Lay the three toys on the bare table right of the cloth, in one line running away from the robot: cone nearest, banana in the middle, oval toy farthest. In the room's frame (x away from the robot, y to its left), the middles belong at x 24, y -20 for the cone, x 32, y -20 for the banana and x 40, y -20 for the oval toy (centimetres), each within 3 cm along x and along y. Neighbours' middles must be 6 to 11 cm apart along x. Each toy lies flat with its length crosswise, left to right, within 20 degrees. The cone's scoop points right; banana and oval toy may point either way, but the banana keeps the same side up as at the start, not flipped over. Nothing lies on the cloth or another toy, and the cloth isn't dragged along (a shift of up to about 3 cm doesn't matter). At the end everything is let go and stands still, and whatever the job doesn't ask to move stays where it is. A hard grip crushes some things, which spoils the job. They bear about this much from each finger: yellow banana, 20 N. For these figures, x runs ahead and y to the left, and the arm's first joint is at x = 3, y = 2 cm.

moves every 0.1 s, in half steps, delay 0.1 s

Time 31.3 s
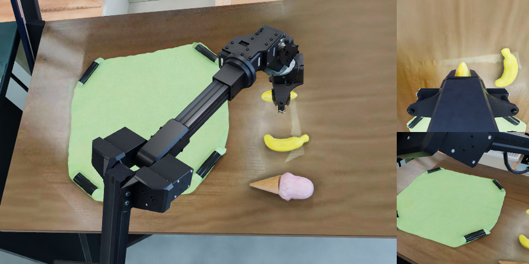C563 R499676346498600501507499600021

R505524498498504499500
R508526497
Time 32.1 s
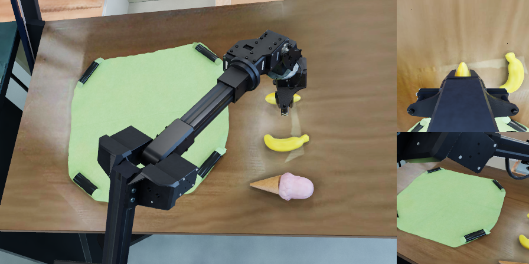C563 R500679346499600502509498600021

R502512496
R502512496
R502512496
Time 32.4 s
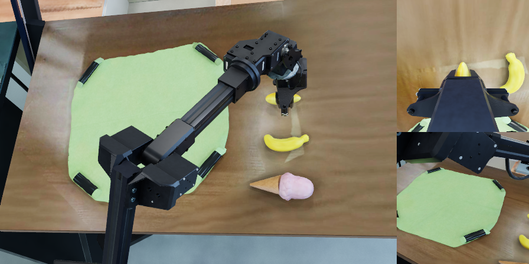C563 R500680346499600502509498600021

R501508498
hold
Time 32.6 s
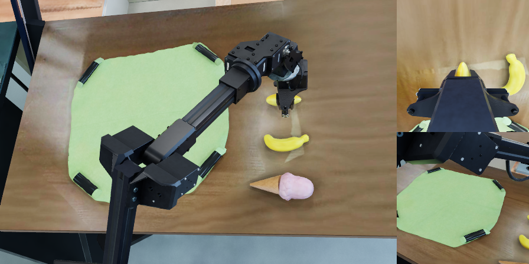C563 R500680346499600502510498600021

R500500500500500500518
R500498500500500500518
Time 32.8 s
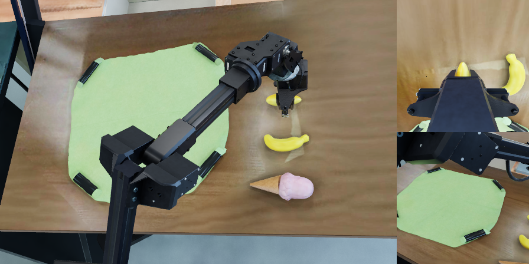C563 R500680346499600502510498599024

R500494500500500500512
R500490500
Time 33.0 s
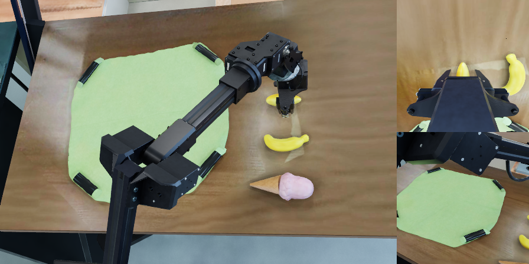C563 R500680346499600502510498599037

R501472498
R500456500
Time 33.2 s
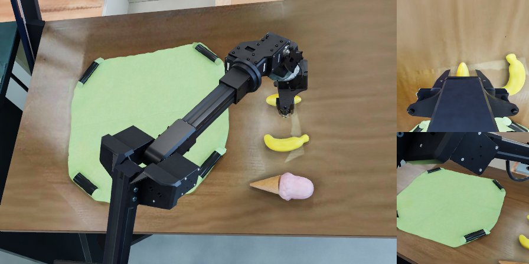C563 R500680346499600502510498599038

R497438497500500500509
R496416498503500499509
